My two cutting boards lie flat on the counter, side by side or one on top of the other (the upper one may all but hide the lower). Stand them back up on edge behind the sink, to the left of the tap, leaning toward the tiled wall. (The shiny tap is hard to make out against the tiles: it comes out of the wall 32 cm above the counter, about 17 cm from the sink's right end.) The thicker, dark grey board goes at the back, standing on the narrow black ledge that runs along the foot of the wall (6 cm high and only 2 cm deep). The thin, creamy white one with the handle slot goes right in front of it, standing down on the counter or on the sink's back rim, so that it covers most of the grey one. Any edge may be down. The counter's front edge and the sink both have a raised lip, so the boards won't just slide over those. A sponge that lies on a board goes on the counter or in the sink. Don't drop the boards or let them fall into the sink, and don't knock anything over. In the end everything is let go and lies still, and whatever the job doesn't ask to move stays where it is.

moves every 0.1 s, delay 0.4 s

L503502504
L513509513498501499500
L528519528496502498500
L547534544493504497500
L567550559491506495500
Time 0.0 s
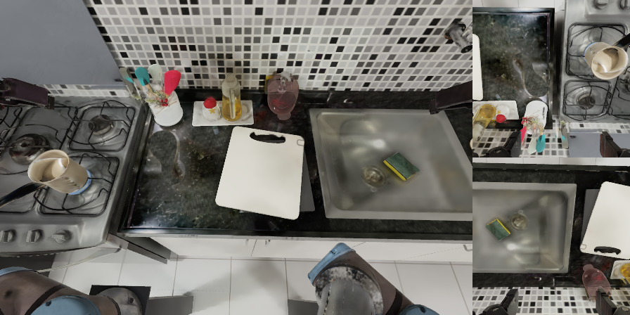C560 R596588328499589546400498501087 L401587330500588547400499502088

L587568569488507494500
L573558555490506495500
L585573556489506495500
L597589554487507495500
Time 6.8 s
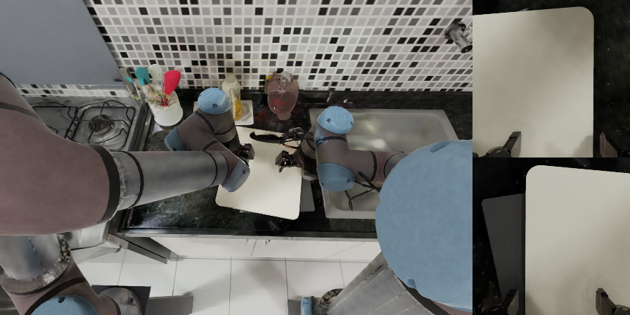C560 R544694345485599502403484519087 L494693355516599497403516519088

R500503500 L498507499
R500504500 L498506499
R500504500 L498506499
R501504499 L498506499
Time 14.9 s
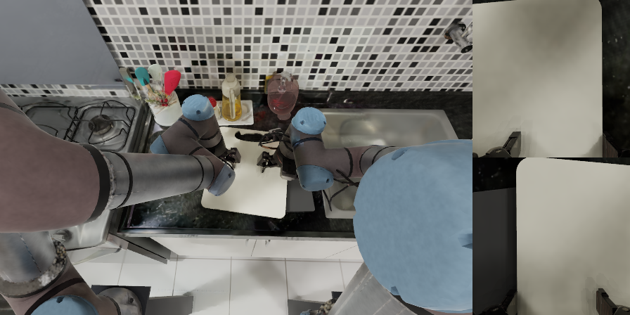C560 R528695346485599502402485516088 L482697354515599497402515515088

R476500502500497500500 L481498498
R480500501 L484498498
R479500501 L483498498500498499500
R478500501500498501500 L483498498
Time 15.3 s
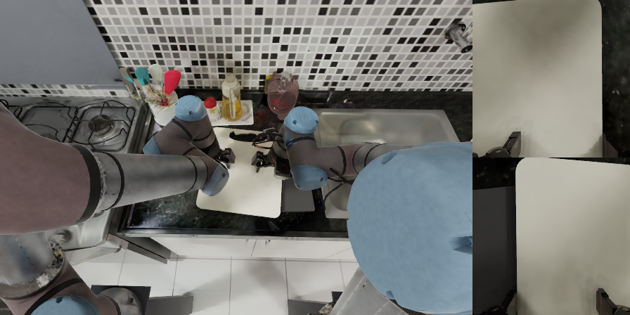C560 R524695346485599502402485515088 L477697353515599497402515514088

R476500502 L481498498
R480500502500498501500 L485498498
R479500502 L483498498501498499500
R478500501500497501500 L483498498
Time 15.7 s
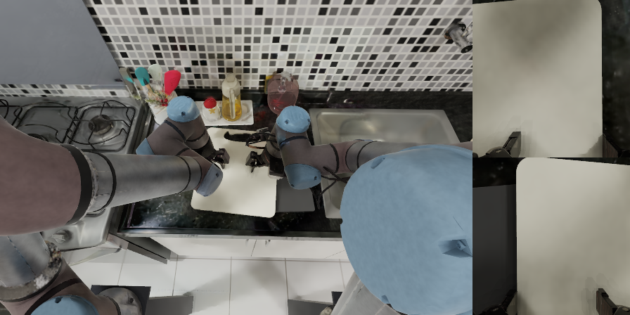C560 R519695346485599502402485513088 L472697353515599498402515512088

R476500501 L481498497
R479501501 L484498498
R478501501 L483498498500498499500
R477501501500498501500 L482498498
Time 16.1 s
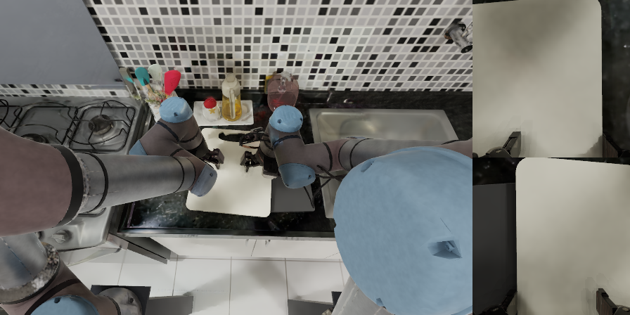C560 R515695347485599501402485512088 L468697352515599498402515511088

R476500501500497500500 L481498498
R479500501 L484498498
R478500501 L483498498500498498500
R478500502 L483498498
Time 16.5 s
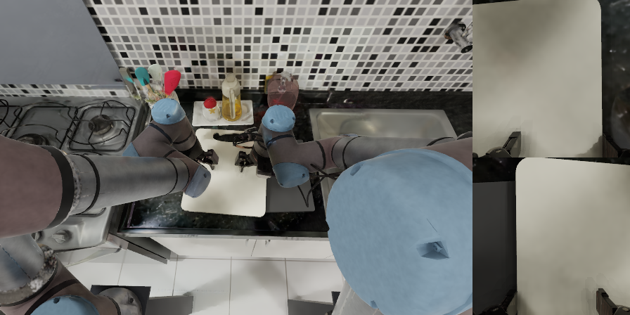C560 R510696347485599501402485510088 L463697352515599499402515510088

R476500502500498501500 L481498498
R480500501 L485498498
R479500501 L484498498500498499500
R478500501500498501500 L483498498
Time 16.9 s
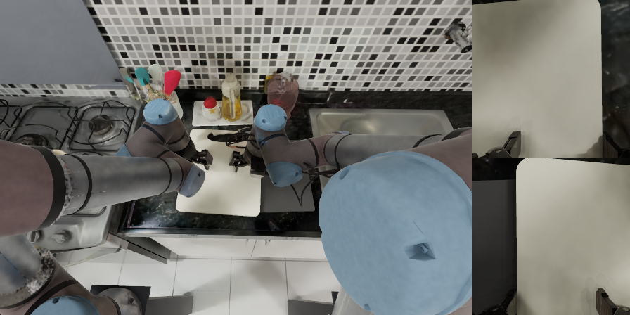C560 R505696347485599501401485508088 L458697351515599498401515508088

R476500501500497501500 L481498498
R479500501 L484498498
R478500501 L483498498501498499500
R477500501 L482499498
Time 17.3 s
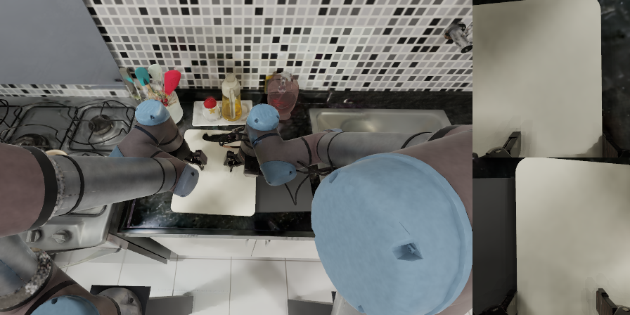C560 R501696347485599501401485507088 L453697351515599499401515507088

R475500501500498501500 L480499498
R479500501 L484498499
R478500501500498501500 L483498499500498499500
R477500501500497501500 L482498498
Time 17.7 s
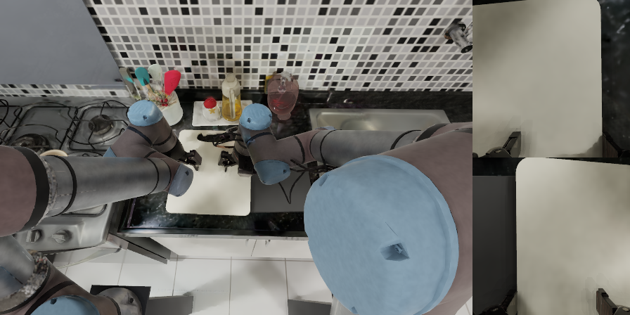C560 R496696347485599500401485505088 L449697350515599499401515505088

R476500501 L481498498
R479500501 L484499498
R479500501 L484499498
R479500500 L484499498500499499500
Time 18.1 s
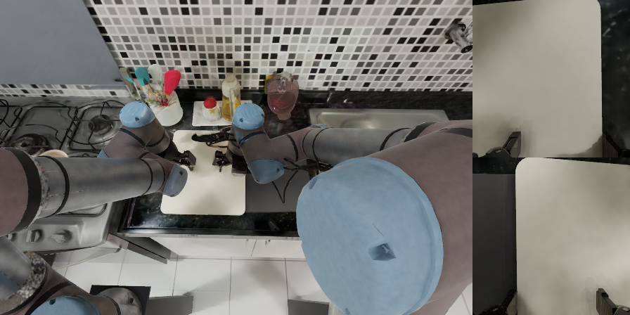C560 R491695348485599500401485504088 L444697350515599500401515504088

R479500500 L484499498
R479500500 L484499498
R483500500 L488499499
R484500500 L489498499
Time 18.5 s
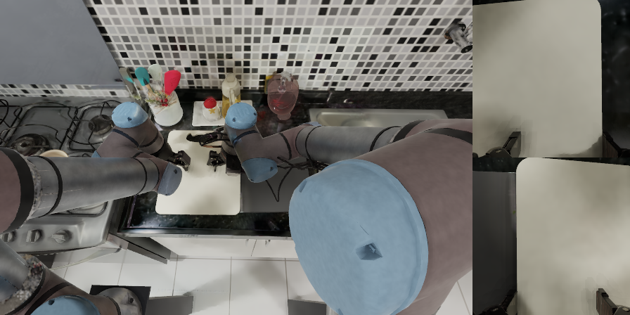C560 R487695348485599500401485503088 L439697350515599500401515502088

R485500500 L490498499
R485500500 L490498499
R486501500 L491499499
R487501500 L492499499
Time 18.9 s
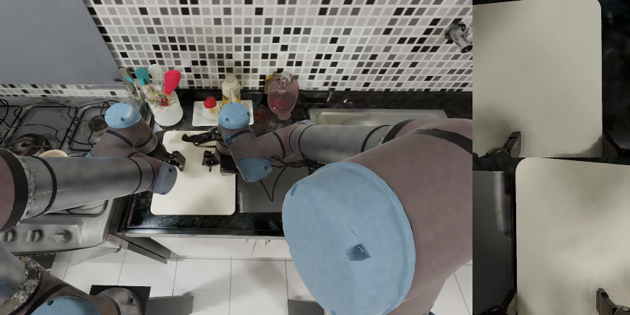C560 R483695348485599500401485503088 L435697349515599500401515502088

R488501500 L493499499
R488500500 L493499499
R489500500 L494499500
R492501500 L497500500
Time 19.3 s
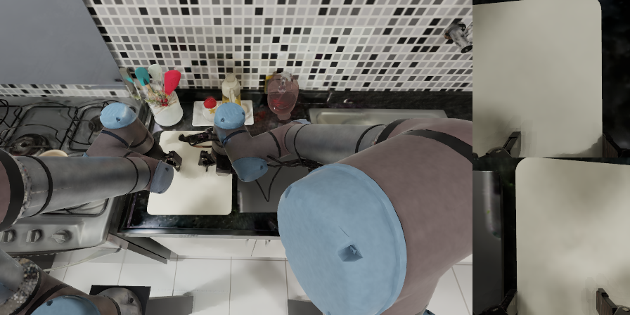C560 R480695348485599500401485503088 L432697349515599500401515502088

R494503500 L499501500
R495504500 L500503500
R496505500 L501504500
R497505500 L502504499
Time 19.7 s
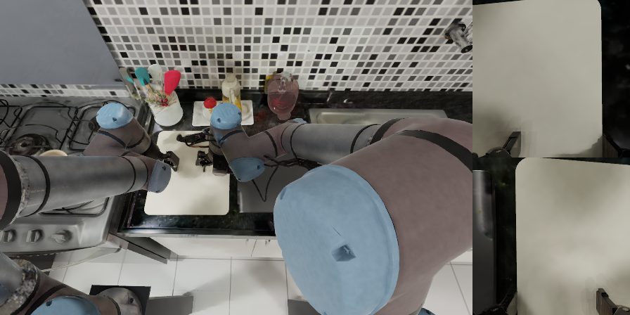C560 R478696348485599500401485503088 L430697349515599500401515502088

R497504500 L502504499
R497504500 L502504499
R497504500 L502504499
R497504500 L502505499
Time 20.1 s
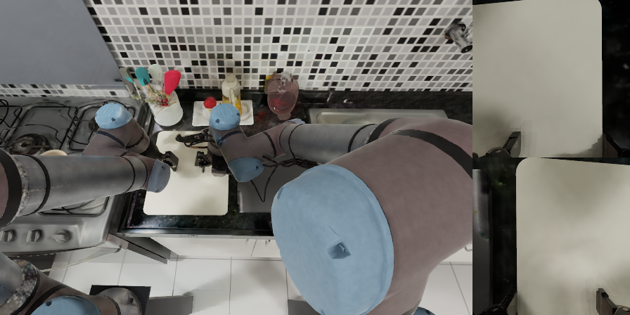C560 R477696348485599500401485503088 L430698349515599500401515502088

R497505500 L502505499
R497505500 L502505499
R497505500 L502504499
R497505500 L503504500
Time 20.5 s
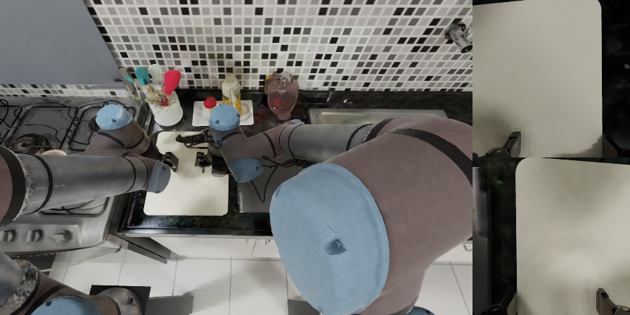C560 R477697348485599500401485503088 L430699349515599500401515502088

R498504500 L503504500
R498503499 L503503500
R498502499 L503502500
R498502499 L503501500
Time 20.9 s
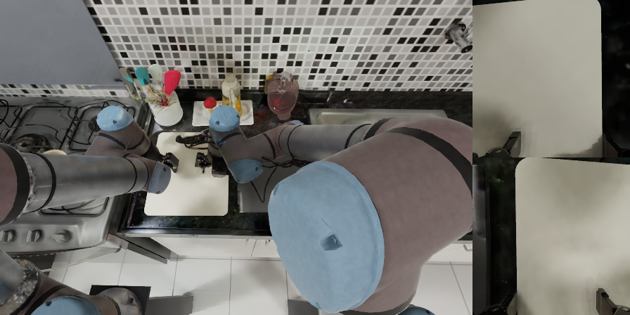C560 R477698348485599500401485503088 L430700349515599500401515502088

R497501499 L502500499
R497501500 L502500499
R497501500 L502500499
R497501500 L502500499
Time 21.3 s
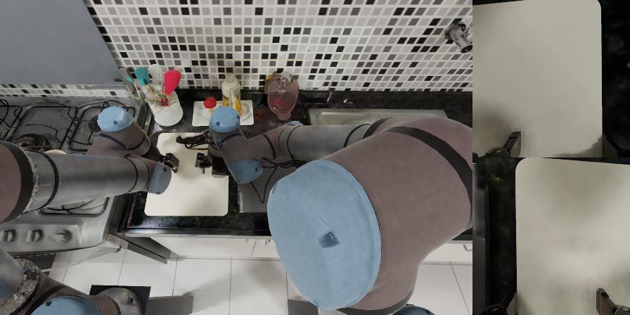C560 R477699348485599500401485503088 L430701349515599500401515502088

R497501500 L503500500
R500500500 L500500500
R502500500 L498500500
R503490500 L496490500
R504480500 L496480500
R521467500 L512467500500500499500
R537459499 L529457500500499498500
R551453499 L545451499500499497500
R560450499 L557448499500499496500
R564448498 L563446498500499496500
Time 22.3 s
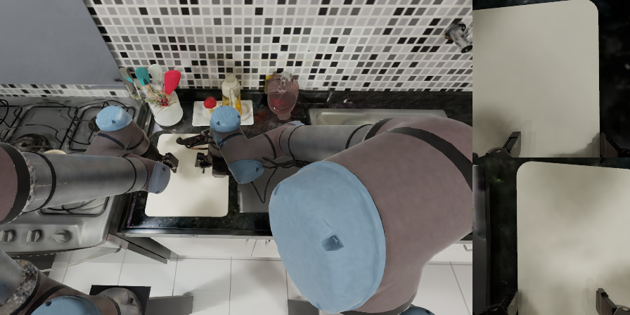C560 R477697348484599500401484502087 L429699349516599500401516502088

R566447498 L566445498500499496500
R551460498 L551458498500499497500
R536473498 L535471498
R521485499 L520483499
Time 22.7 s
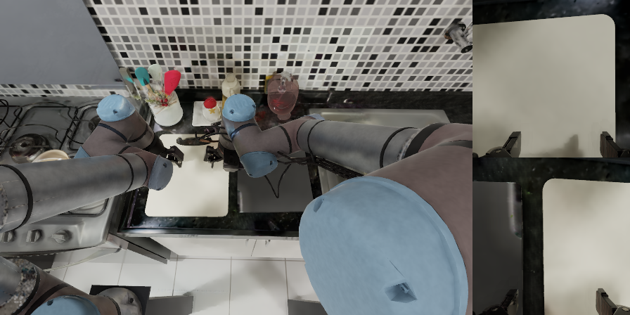C560 R487686348484599500401484502087 L438688349518598500402518501088

R511493499 L510491499
R506498499 L505495500
R503500500 L502498500
hold
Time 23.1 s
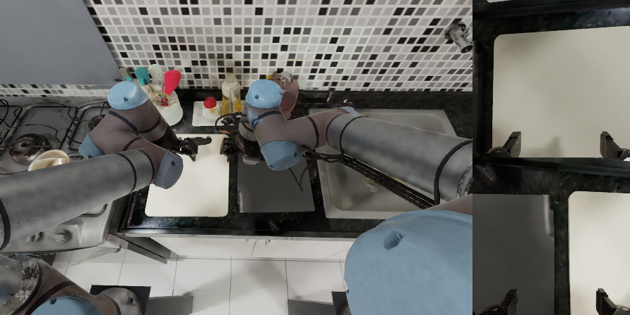C560 R500676348484599500401484502087 L451678349520598500402520500088

hold
L498501500
L498501500
L498501500
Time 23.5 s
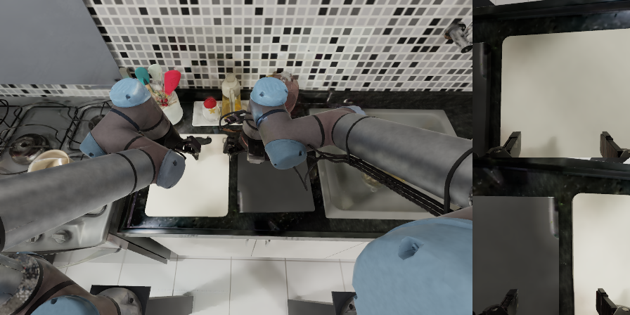C560 R502675347484599500401484502087 L453676349521598500402521500088

L498501500
L498501500
hold
hold
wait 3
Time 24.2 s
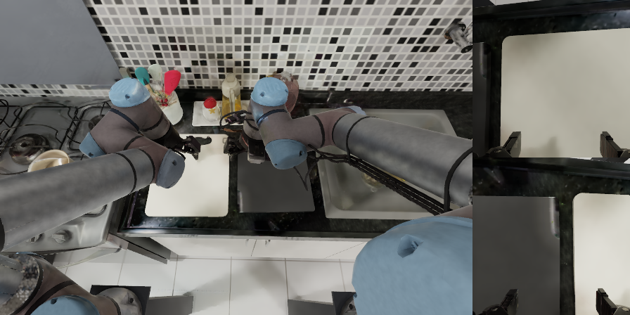C560 R502675347484599500401484502087 L453676349521598500402521500088

R507502502
R527510506500499500500
R555521510499498502500
R585533510499498503500
R607542507499498505500
R619547500499498506500
R594537497499498505500
R589535491500498505500
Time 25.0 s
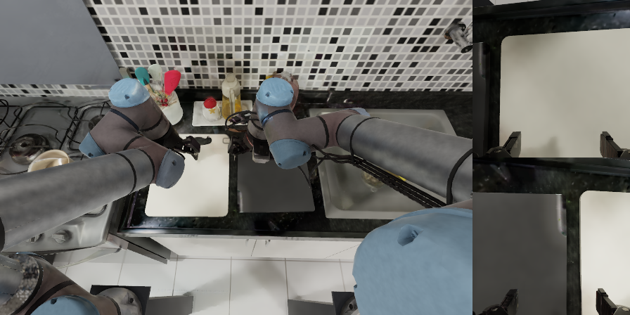C560 R508677349484599500401484501087 L453676349521598500402521500088

R577530487501499505500
R563524487501499504500
R544517490
R527511493
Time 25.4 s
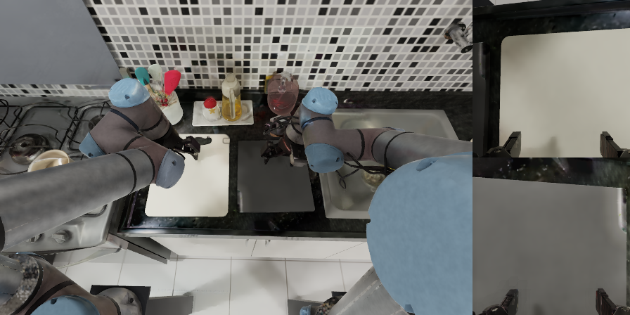C560 R533687350480598499402480500087 L453676349521598500402521500088

R514506495
R507503497
R503502498
R502501498
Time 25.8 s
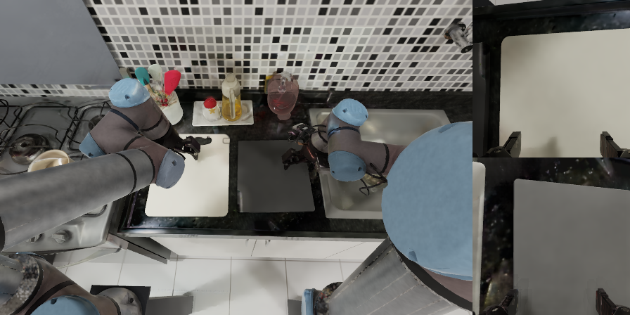C560 R548693348476597499403476499087 L453676349521598500402521500088

hold
hold
L515504503
L554516509500499499500
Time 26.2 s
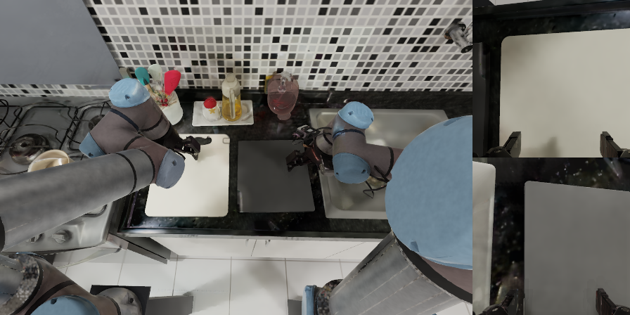C560 R551694347476597499403476499087 L453676349521598500402521500088

L604532510500499498500
L597530509
L629542500500499498500
L599533497
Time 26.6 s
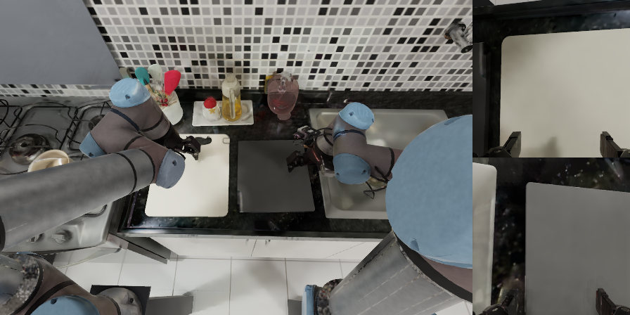C560 R551694347476597499403476499087 L454676349521598500402521500088

L613540487500499498500
L600537483
L576529485
L550520488
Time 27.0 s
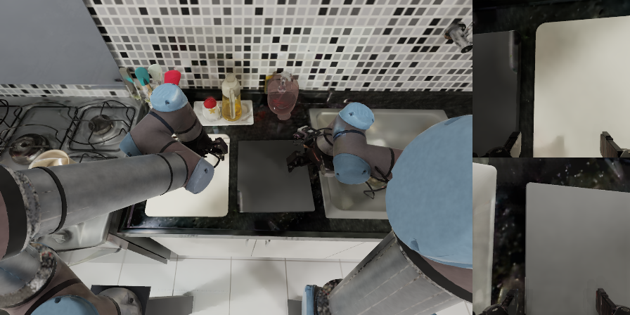C560 R551694347476597499403476499087 L477683351522597500403522499088

L527511493
L513506496
L506503498
L503501499
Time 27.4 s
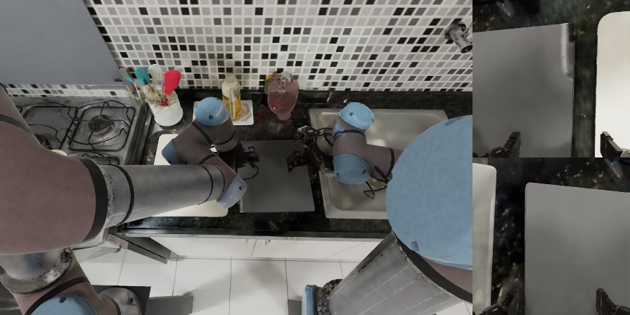C560 R551694347476597499403476499087 L501692348524597500403524499088

hold
hold
hold
hold
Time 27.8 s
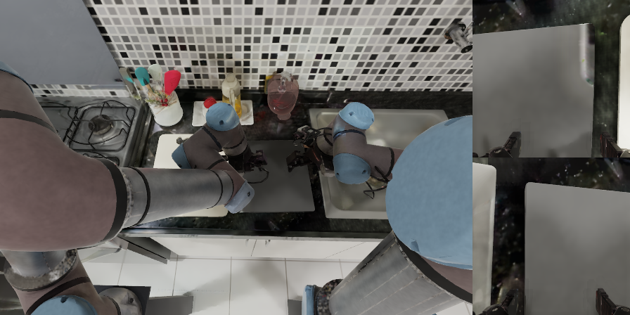C560 R551694347476597499403476499087 L506694347524597500403524499088

hold
R500501500 L499501501
R500502501 L498502501
R500503501 L498503501
R500504501 L498504501
R500504501 L499504501
R499504500 L499505500
R499504500 L499505500
R499504500 L498505500
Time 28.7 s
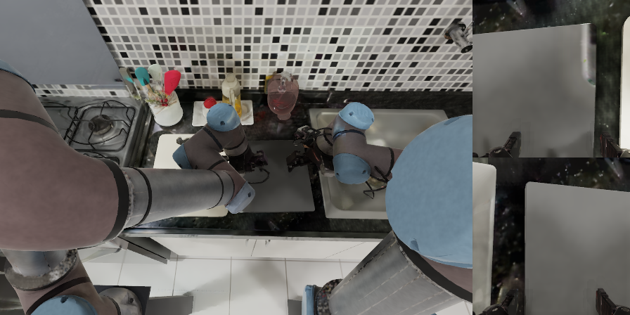C560 R551694347476597499403476499087 L506694347524597500403524499088

R499505500 L498505500
R499505500 L498505500
R500505499 L498505500
R500505499 L498505500
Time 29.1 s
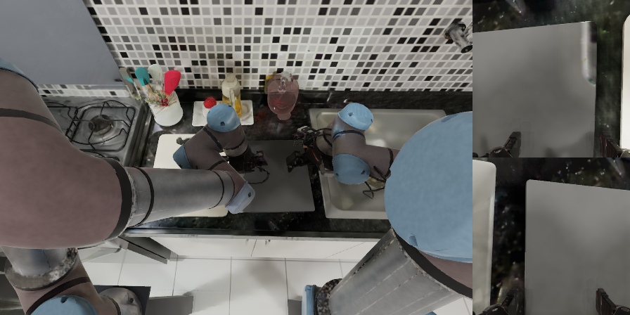C560 R551695347476597499403476499087 L506695347524597500403524499088

R500505499 L498505500
R499505499 L498505500
R499505499 L498505500
R499505499 L498505500
